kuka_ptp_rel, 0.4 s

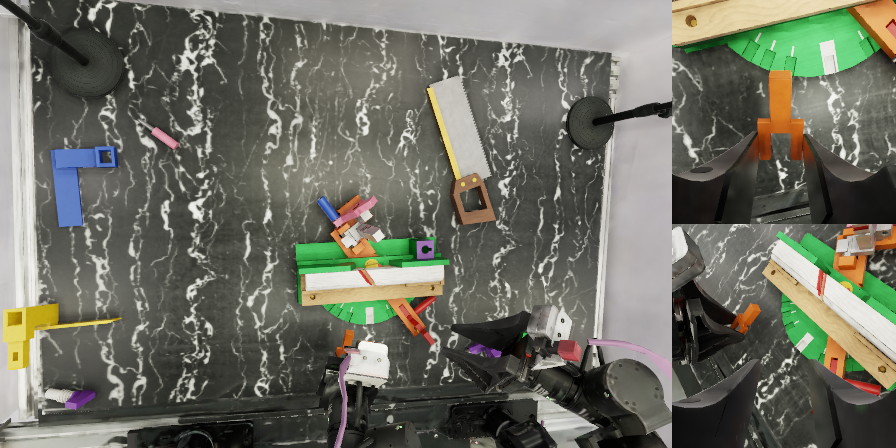R joints 18 66 52 -23 -40 6, 255 -101 206, 38 80 -46, 67 -58 -47, 37. L joints -62 82 56 -37 -25 -48, 187 46 96, 56 -17 -81, -17 -98 9, 31. Camera 458 179 723, -6 -18 -98, 2 -98 18

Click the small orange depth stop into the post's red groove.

R: PTP_REL {A1 3.84, A2 5.41, A3 -0.23, A4 5.70, A5 -4.87, A6 6.81}
R: GRIP(36.5)
L: PTP_REL {A1 -2.65, A2 -4.66, A3 -4.34, A4 10.68, A5 -2.67, A6 14.07}
L: GRIP(0.0)
